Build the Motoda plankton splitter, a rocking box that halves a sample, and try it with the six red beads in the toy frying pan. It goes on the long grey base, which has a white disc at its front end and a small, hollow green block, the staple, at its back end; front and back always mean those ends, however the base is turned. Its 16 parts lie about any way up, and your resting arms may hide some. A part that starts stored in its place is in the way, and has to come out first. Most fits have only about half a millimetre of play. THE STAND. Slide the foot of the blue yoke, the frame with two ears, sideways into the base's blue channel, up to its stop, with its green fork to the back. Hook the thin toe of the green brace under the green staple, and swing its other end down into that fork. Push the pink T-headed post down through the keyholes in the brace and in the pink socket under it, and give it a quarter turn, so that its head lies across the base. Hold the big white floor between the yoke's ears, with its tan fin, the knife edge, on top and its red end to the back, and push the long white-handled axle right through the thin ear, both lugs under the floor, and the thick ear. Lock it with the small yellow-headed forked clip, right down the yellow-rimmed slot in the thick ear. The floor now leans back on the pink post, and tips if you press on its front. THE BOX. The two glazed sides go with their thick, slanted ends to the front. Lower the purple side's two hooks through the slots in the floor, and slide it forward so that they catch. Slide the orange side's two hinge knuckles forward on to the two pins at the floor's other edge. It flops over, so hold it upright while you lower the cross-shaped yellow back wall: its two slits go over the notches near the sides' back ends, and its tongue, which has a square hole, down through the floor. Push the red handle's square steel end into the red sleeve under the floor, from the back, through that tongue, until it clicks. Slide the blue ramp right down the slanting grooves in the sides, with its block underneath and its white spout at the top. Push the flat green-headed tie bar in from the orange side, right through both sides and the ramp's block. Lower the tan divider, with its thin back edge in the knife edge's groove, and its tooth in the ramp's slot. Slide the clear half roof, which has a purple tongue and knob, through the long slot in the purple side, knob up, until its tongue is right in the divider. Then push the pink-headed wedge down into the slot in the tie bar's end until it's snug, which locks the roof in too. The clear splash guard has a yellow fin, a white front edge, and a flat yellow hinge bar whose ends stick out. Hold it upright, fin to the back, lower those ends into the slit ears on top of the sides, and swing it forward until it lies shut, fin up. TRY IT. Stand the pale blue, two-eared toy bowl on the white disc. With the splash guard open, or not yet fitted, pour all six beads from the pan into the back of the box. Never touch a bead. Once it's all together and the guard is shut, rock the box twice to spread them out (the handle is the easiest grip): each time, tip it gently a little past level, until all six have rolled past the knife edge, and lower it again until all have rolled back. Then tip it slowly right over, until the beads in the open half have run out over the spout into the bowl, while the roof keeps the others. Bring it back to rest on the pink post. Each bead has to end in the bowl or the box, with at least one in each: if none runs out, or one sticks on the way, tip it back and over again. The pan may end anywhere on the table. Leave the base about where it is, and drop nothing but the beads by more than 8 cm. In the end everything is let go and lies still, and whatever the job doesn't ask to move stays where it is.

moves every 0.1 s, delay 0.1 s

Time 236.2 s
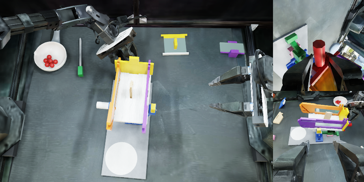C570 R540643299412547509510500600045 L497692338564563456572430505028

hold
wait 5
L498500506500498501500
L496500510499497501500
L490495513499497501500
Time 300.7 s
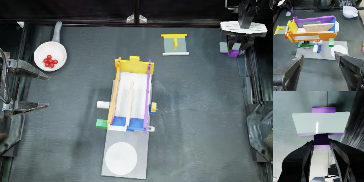C570 R587714363496594466600501493028 L446644300588548506507501400059

R500499500500500500473
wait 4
R500495506502501500490
R500491512504502500490
R500483511504501500490
R501476509504501500490
R498465502503498500490
R495460495503494501490
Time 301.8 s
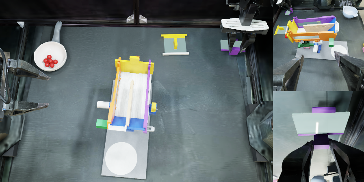C570 R587710364497594467600501493028 L446644300588548506507501400059

R487458475501485502490
R481458458499477502490
R473460445498471503490
R468462442499468504490
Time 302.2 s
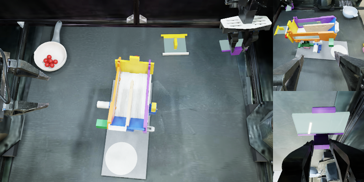C570 R582696354501594466599503513028 L446644300588548506507501400059

R465464441500466505490
R464467441500465505490
R462469442499465505490
R461470443499465505490
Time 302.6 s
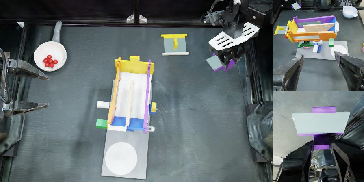C570 R569684334510594468585509553028 L446644300588548506507501400059

R458473445498464505490
R454473447498464505490
R451474449499465505490
R448475450499465505490
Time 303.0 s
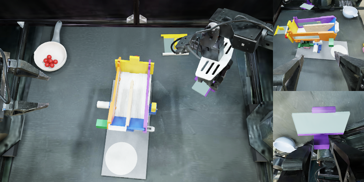C570 R554675315519594472553514583028 L446644300588548506507501400059

R448478456499469505490
R448481461499473504490
R453486474499480503490
R458490484500486502490
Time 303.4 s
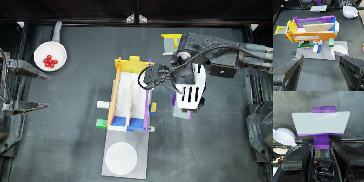C570 R537668300524595479518517597028 L446644300588548506507501400059

R467494492499493502490
R474496494
R484497496
R491498498
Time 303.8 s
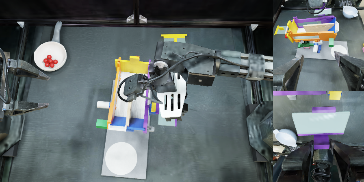C570 R527666296525595480509518598028 L446644300588548506507501400059

R495498499
R496498499
R496498499
R497499499
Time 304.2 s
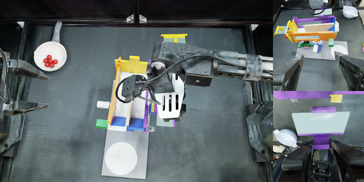C570 R526666296525595480509518598028 L446644300588548506507501400059

R497499500
hold
hold
hold
